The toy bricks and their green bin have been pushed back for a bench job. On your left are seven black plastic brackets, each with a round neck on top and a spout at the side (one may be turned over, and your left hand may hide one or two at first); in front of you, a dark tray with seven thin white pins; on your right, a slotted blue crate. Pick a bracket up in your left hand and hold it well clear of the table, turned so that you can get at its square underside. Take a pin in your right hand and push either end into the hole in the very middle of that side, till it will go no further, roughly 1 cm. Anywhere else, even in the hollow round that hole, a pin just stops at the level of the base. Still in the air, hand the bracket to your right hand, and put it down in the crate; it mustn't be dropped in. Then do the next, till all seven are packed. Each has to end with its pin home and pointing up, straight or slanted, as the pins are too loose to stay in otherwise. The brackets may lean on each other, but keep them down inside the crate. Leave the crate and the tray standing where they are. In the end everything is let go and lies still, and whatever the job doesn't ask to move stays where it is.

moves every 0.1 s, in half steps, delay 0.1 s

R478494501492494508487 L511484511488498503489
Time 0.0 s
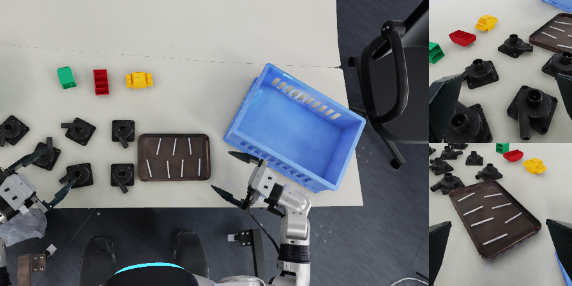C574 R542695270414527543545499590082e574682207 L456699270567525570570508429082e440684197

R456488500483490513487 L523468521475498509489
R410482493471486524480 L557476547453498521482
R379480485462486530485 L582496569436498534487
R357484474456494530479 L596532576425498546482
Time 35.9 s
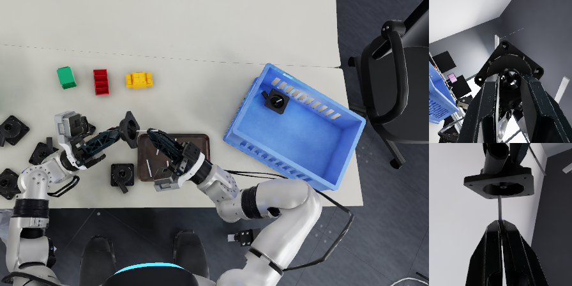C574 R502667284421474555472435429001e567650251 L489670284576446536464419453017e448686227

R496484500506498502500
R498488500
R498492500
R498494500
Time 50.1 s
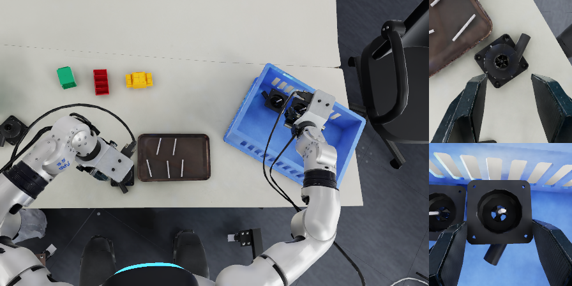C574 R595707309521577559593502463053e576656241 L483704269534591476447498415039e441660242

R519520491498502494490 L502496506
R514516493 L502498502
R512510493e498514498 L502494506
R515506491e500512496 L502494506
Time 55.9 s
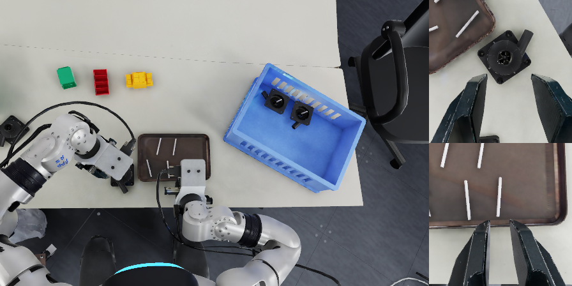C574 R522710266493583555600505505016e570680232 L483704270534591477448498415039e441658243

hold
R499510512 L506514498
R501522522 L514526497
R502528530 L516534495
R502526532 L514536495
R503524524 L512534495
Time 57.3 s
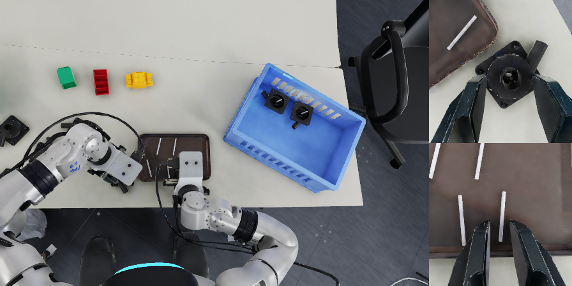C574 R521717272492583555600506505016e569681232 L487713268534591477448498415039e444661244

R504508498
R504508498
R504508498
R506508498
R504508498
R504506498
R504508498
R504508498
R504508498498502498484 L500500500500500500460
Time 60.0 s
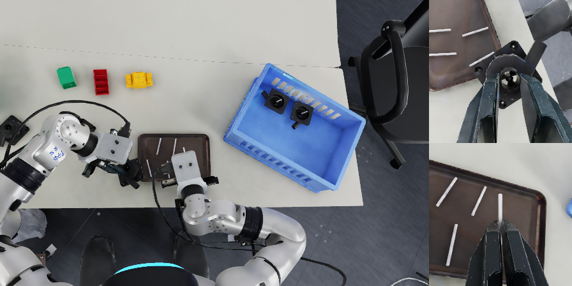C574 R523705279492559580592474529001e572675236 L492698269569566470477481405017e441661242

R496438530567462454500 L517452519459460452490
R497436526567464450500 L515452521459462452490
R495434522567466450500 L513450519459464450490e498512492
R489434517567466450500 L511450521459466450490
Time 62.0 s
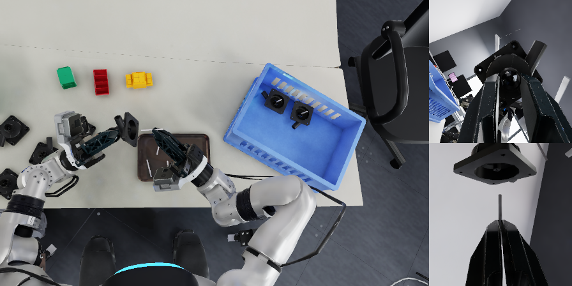C574 R503666284425468558473434430001e564651254 L488671285576446536464419453017e444682228

R494490502510502499500e498506500 L502496496e510512495
R500486502508500500500e508502494 L504498496
R496486500506498502500
R496486500506498502500 L504498498
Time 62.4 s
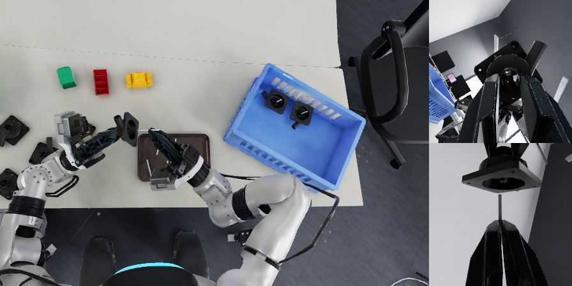C574 R502666284426468559471436429001e562652254 L488670284575445536464419453017e445683228

R498488500506498500500
R498490500
R498492500
hold
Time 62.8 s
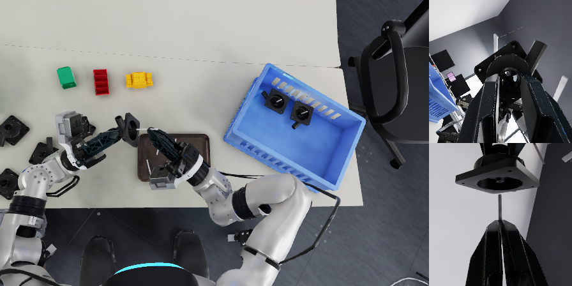C574 R502665284425467557472437427001e562652254 L489670284576445536463419454017e445683228

hold
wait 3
R498504500
R496508500
R492510500
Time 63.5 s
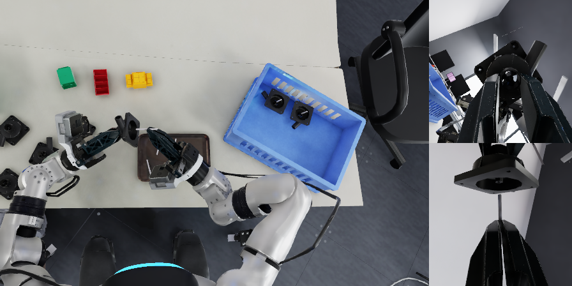C574 R501665284425466557472438427001e562652254 L489670284576445535463419454017e445683228

R488510499
R492506500
R498504500e502512498
Re506510496
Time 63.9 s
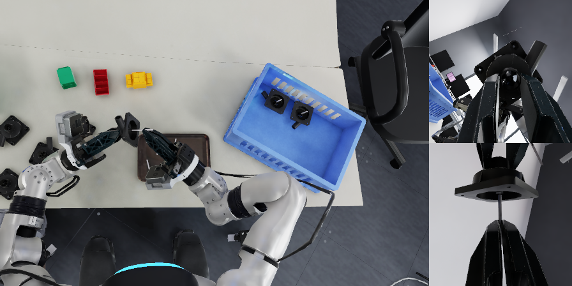C574 R500666284425466557472438427001e561653255 L489670284576445536463419454017e445683228

hold
hold
hold
hold
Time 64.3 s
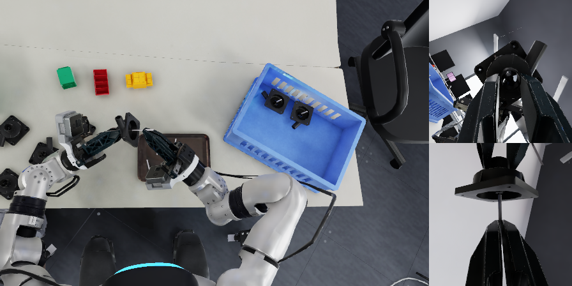C574 R500666284425466557472438427001e561654255 L489670284576445536463419454017e445683228

R496504502
R490504501
R486504501
R488504501
R494502502
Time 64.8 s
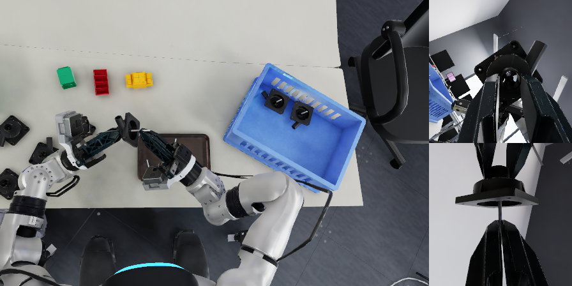C574 R498667284425466557473438427001e560655255 L489670284576445535463420453017e445683228

Re502508498
Re504508496
hold
hold
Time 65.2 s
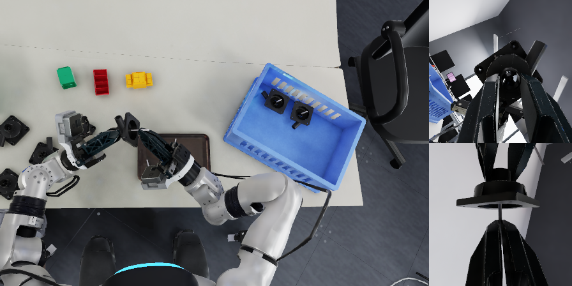C574 R498667284425466557472438427001e560655255 L489670284576445536463419453017e445683228

hold
hold
R498500500500500500514
R498500500500500500514
R498500500500500502509
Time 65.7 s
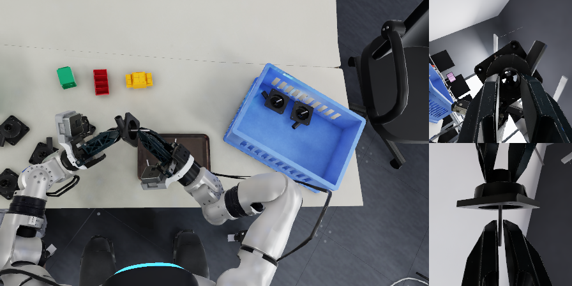C574 R497667284425467557472438427009e560655255 L489670284576445535463419453017e445683228

hold
hold
hold
R502500500485492487512
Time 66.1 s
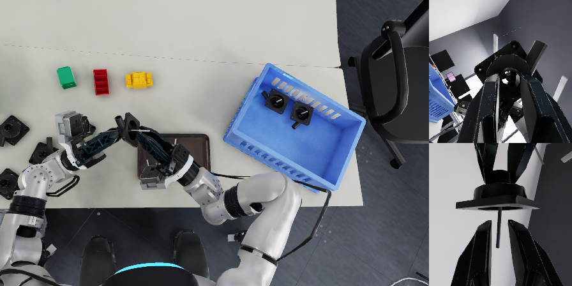C574 R497667284425466557472438427014e561653254 L489670284576445535463419454017e445683228

R502500500471484474512
R500506498438480464519
R494518492412478461514
R493522486392480470519
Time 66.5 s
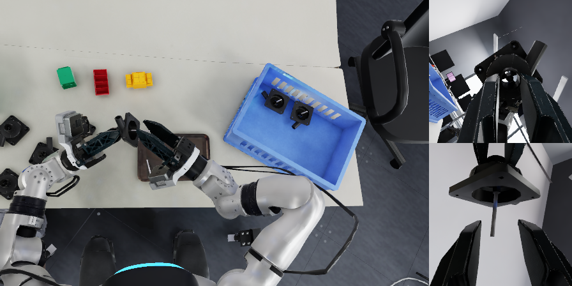C574 R498664286418488556467430436034e566642251 L489670284576445535463419454017e445683228

R491524481383482479513
R493520484382488491518
R496504492384492497513e494490502
R494494496387496508519e485506517
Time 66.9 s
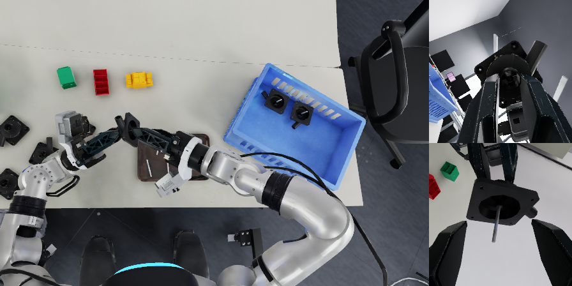C574 R498667284415533540459410488058e569629245 L489670284576445535463419454017e445683228

R492478498391498516513
R490472499394504524506
R494468506396510530500
R494468508398516534500
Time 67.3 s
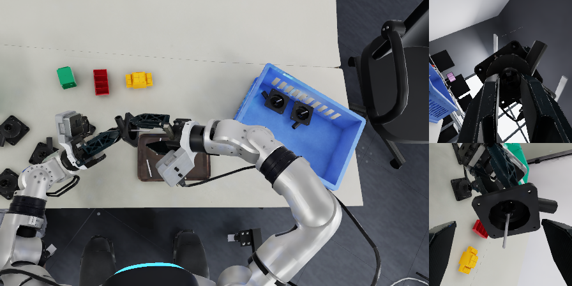C574 R497669283413549512462420547073e565632249 L489670284576445535463419454017e445683228

R493466512398520536500
R493468514400526538500
R493470516402530539500e510534503
R493472514412532537500e516530497
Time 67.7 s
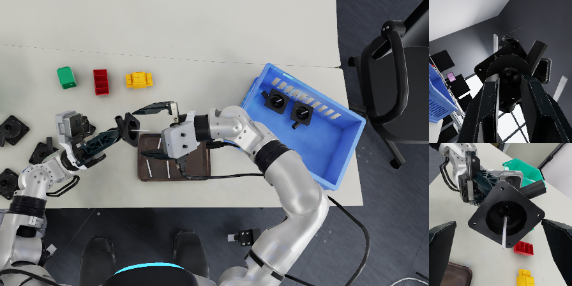C574 R497668283405532496485466593073e564637252 L489670284576445535463419454017e445683228

R492472508420528534500
R492472508440524529500
R494478508451522523500
R488486507473514515500
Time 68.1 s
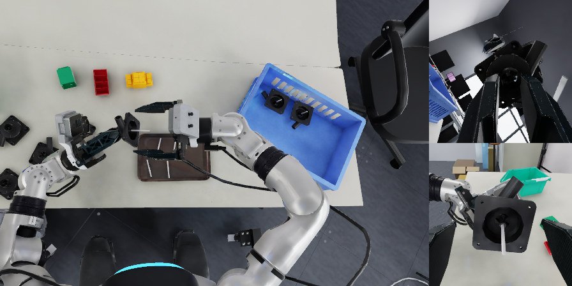C574 R495666283402519500500501600073e566641252 L489670284576445535463419454017e445683228

R482490507487508509500
R482494507496504506500e498520506
R484494507498504506500e500520504
R490488505
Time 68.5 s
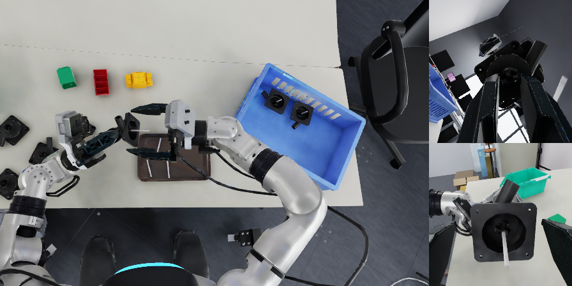C574 R492667283401515503505512599073e566643252 L489670284576445535463419454017e445683228

R494484508
R500488508
R500488506
R500488506
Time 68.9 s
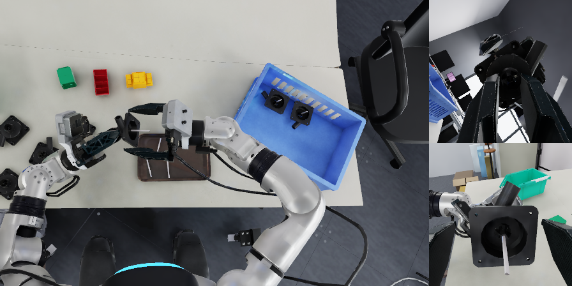C574 R492666284401515503505511599073e565644252 L489670284576445535463419454017e445683228

R500490506
R500492504
R500494504
R500496502
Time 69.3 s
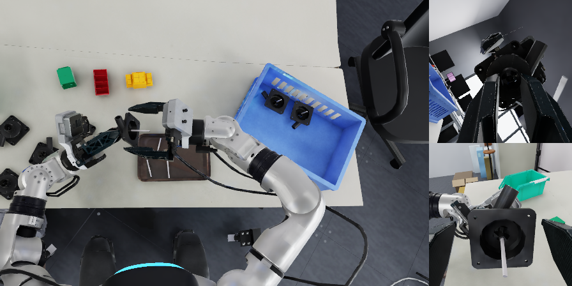C574 R492666284401514503505510599073e565644252 L489670284576445535463419454017e445683228

R500496502
hold
R500498500500500500460
R500498500500500500460
R500498500500500500460
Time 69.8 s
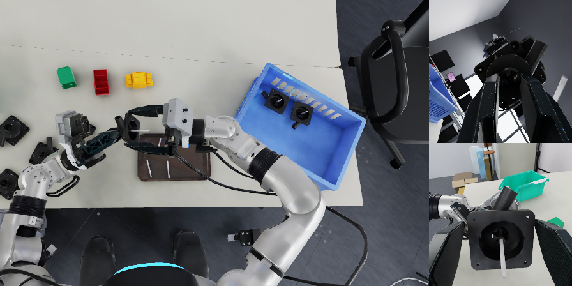C574 R492665284401514504505510599053e565644252 L489670284576445535463420454017e445683228

R500498500500500500460
R500500500500500500460
R500500500500500500460
hold
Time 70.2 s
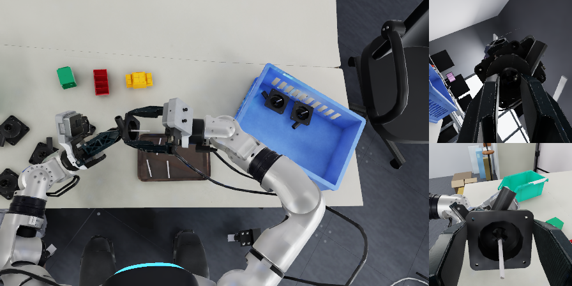C574 R492665284401514504505510599053e566644252 L489670284576445535463420453017e445683228

L500502500
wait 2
L500502500500498500523e514514495
L500502500500498500523e516516495
R516494499 L480512491500500502518
R532488500e523504483 L465522484
R561498513493508486490e534492472 L459534482505502516500
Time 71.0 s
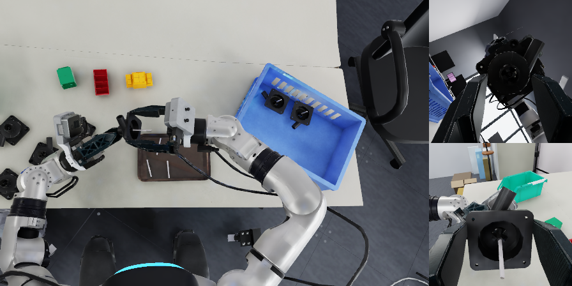C574 R495664285401513506507510599053e567643250 L486671283576445535463420453039e445683227

R579510522488514471490 L461540482510504535500
R606530540478526459490 L467546490517506559500
R623546553473536452490 L472546496520508571500
R639562556465546450490 L474546503524510579500
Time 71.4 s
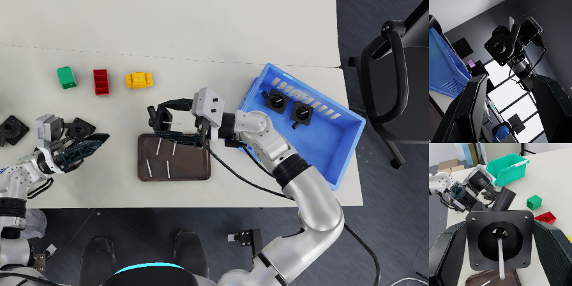C574 R512665292407533517523517596053e572639245 L479678281590467528487417445039e440677228

R645564552463550452490 L474548507523512581500
R650562544461554454490e509496486 L469548510523512581500
R654560539461558454490e504500496 L465550512523512581500
R659556527461562454490 L461552514523514581500
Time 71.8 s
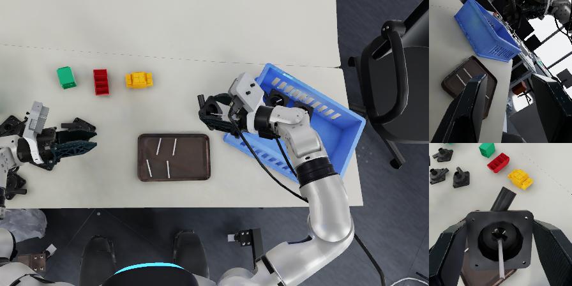C574 R533673299425558531553525581053e574636242 L475683282598506519517428433039e436669232

R661558515459566454490 L459550518523516581500
R658564499457566451490 L455552519523516581500
R657572485453568451490 L451552521523518583500
R640570474455562451490 L449552523523520583500
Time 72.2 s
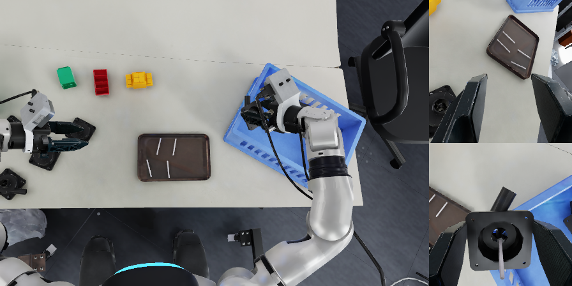C574 R559682302456582537584522550053e573636244 L468691285586549513539454420039e436662235

R624566469459558454490 L446548527523522583500
R598566467464550458490 L452546527520522575500
R580568466466544462490 L458542526518520565500
R550566471477528477490 L475538523513516549500
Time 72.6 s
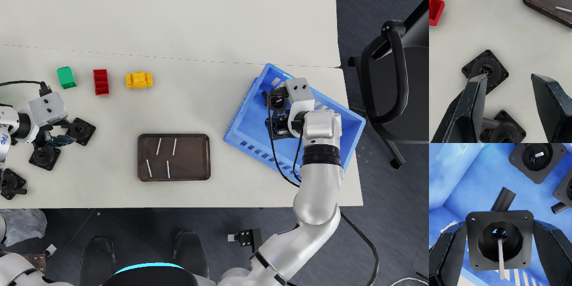C574 R577694298492597523599505515053e569639249 L459699289553584511539487409039e437658239

R527564476489516487490 L485534519512512539500
R517556481496506494490 L495518516509506521500
R505548490 L497506512505502510500
R504538494 L499498510
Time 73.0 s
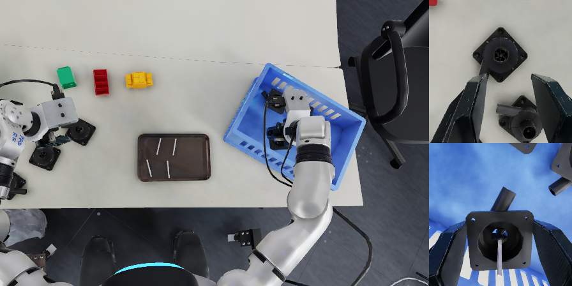C574 R579704295496598519600502509053e568644250 L457704290540591511534496406039e438658240

R508532494 L501496510
R508524494 L501494510
R510520495 L501496510
R512512495498502494490 L500496508
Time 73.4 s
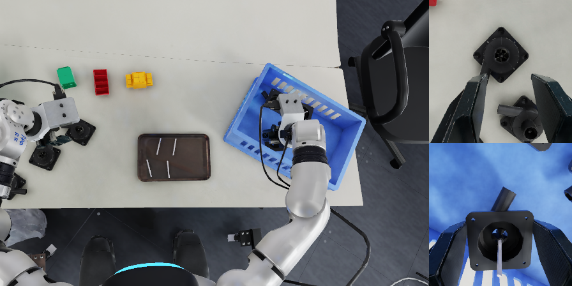C574 R578708295496598520600503510053e569646250 L457704290539591511534497406039e439658240

R512508493498502494490 L500496506
R512506493 L500496504
R513506491496502496490
R513508491496502496490
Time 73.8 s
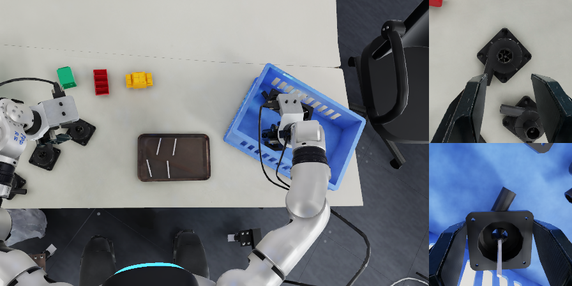C574 R578708295496598520600502509053e569646250 L457704291539591513535498406039e439658241

R515508491496502496490
R512506493
R508502496
R504502498
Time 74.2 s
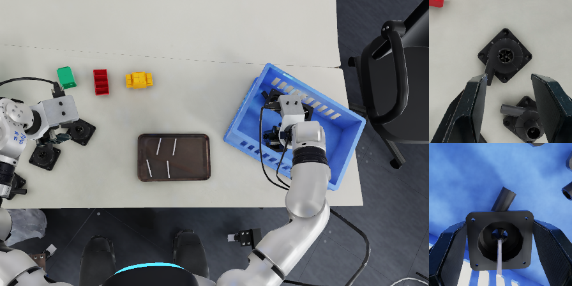C574 R579709294497598519600501508053e569647250 L457704291539591513535498406039e439658241

hold
hold
hold
hold
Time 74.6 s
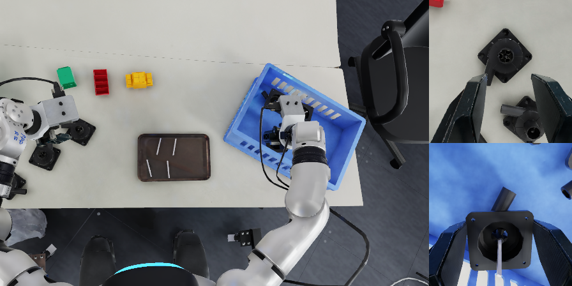C574 R579709294498598519600501508053e569647250 L457704291539591513535498406039e439658241

hold
R500500500500500500514
R500500500500500500511
R500500500500500500508
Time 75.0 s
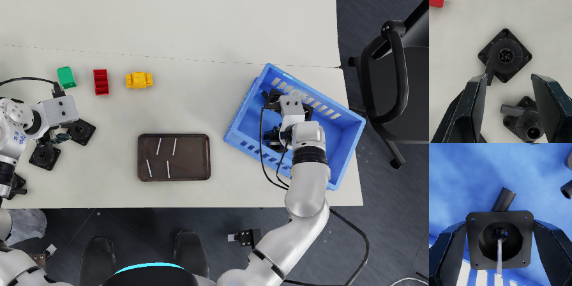C574 R580709294498598519600501508063e569647250 L457703291539591513535498406039e439658241

hold
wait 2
R500492500
R500482500
R500464500
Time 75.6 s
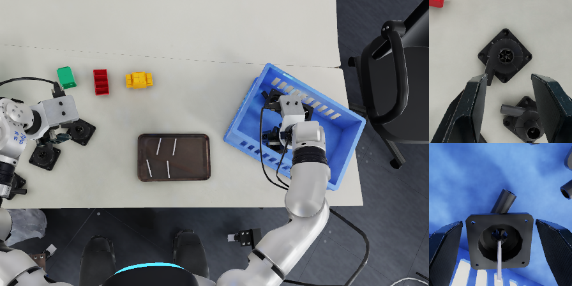C574 R580708294498598519600501508063e569646250 L457704291539591513535498406039e439658241

R500452498
R494434502506496500500
R490420503512492501500
R453416513534472504500
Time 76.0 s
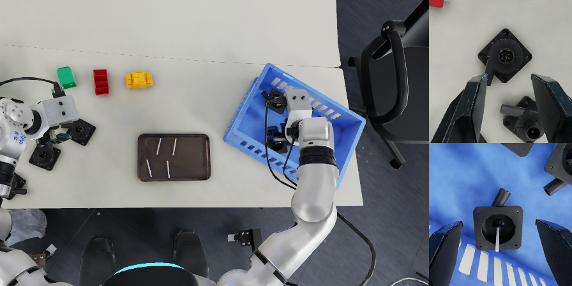C574 R580696295497597524600500509063e572640246 L457704291539591513535498406039e439658241

R419420521552454507500
R371434515563440512489
R335442513568434510489
R320468492560442509482
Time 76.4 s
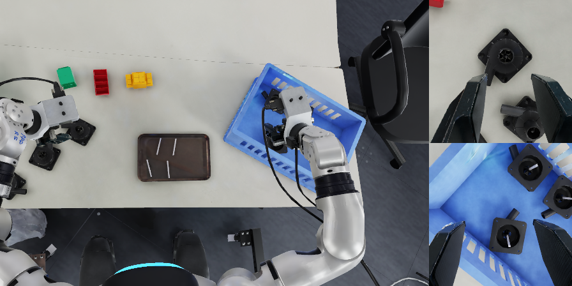C574 R566686297486585551593494536053e579636235 L457704291539591513535498406039e439658241

R319488476552450507486
R328510458539466510481
R339522451531478514487
R353540438515492517482
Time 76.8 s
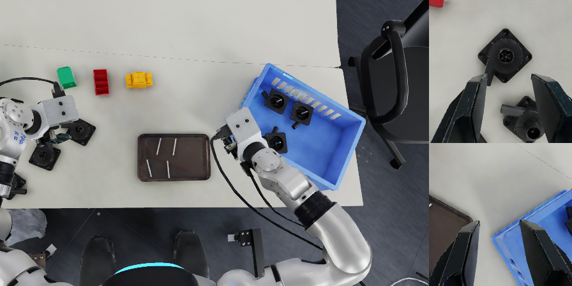C574 R541688292472571565583484553031e580638232 L457704291539591513535498406039e439658241

R366548428505502518487e479572561
R386558419493514516493e464594566
R396552418487522515500
R416540429483524509500
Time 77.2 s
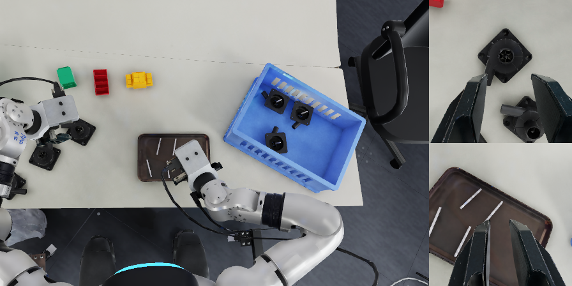C574 R515701277467569565586493551016e573653244 L457703291539591513535498406039e439658241

R436548430476528503500
R461542450474526497500
R472536466476524495500
R491518485484516495500
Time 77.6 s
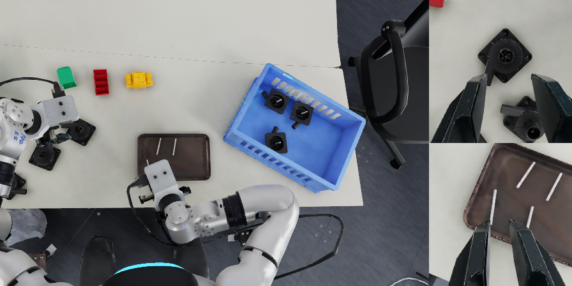C574 R505710267477577559592499538016e562666251 L457703291539591513535498406039e439658241

R494506492492506500500
R500496496
R498494496
R496494494
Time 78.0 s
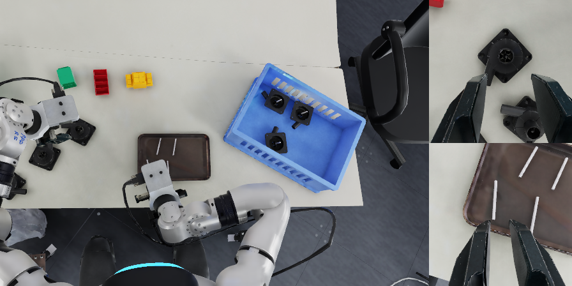C574 R505711267480579557593498535016e559668251 L457703291539591513535498406039e439658241

R494494494
R494496494
R496498496
R498500496
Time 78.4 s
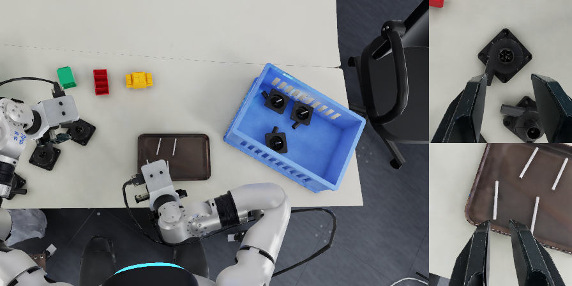C574 R505710266479579557593500536016e559668251 L457703291539591513535498406039e439658241

hold
hold
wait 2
R495510512 L508514504
R493520522 L514526507
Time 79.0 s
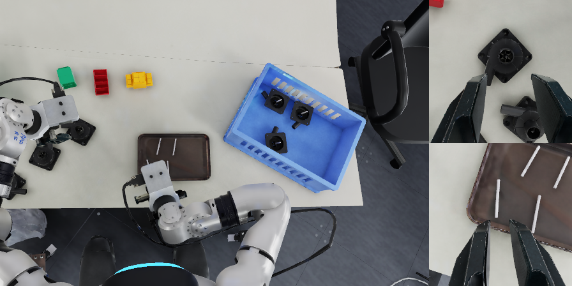C574 R504711266478579557593500536016e559668251 L458704292539591512535498406039e439658241

R492528530 L516534509
R494528530 L510536507
R497526520 L508536504
R499526514 L506534502
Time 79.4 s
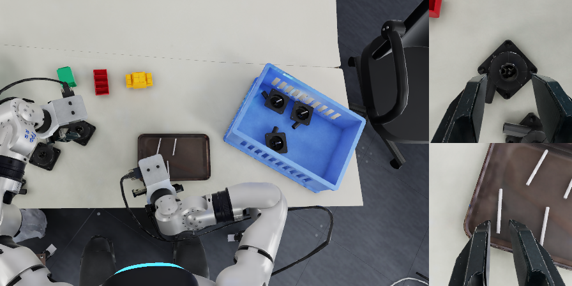C574 R503715270478580556593500536016e558669251 L461709294540591513535498406039e442661243

R500520508e501520488 L502528500
R500512508e503520488 L500522498
R502508502 L498514496
R504506500 L498510496
